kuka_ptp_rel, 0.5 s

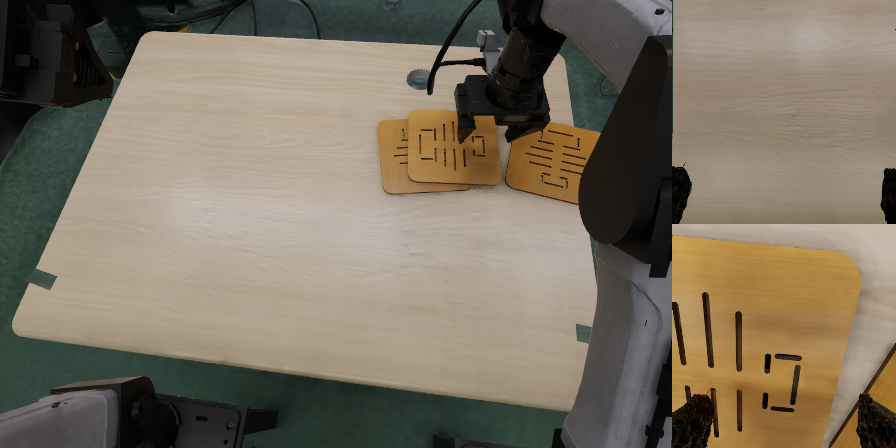R joints 7 136 117 -70 -2 0, 458 -161 37, 0 4 -100, 12 -99 -4, 72. L joints 12 77 98 -85 6 11, 270 272 306, 45 -1 -89, -1 -100 0, 94. Camera 55 -12 547, 41 10 -91, 13 -99 -5

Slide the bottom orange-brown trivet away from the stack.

R: PTP_REL {A1 0.12, A2 0.64, A3 -1.34, A4 1.92, A5 0.05, A6 0.07}
R: GRIP(71.5)
